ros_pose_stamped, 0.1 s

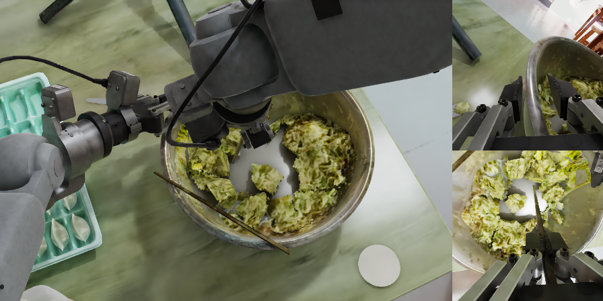R 510 -85 191, 19 -15 -97, 97 15 17, 6. L 626 -26 111, 35 -84 -41, -66 -53 53, 29. Camera 114 59 1065, 39 -11 -91, -26 -97 0
right_pose: {position: {x: 0.5101, y: -0.0854, z: 0.1913}, orientation: {x: 0.651, y: 0.749, z: 0.005, w: 0.123}}
right_gripper: {position: 0.0061}
left_pose: {position: {x: 0.6264, y: -0.0264, z: 0.1110}, orientation: {x: 0.807, y: -0.230, z: 0.337, w: 0.427}}
left_gripper: {position: 0.0293}

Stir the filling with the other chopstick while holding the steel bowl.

right_pose: {position: {x: 0.4941, y: -0.0949, z: 0.2329}, orientation: {x: 0.689, y: 0.719, z: 0.049, w: 0.079}}
right_gripper: {position: 0.0000}
left_pose: {position: {x: 0.6317, y: -0.0242, z: 0.1171}, orientation: {x: 0.809, y: -0.223, z: 0.335, w: 0.429}}
left_gripper: {position: 0.0349}
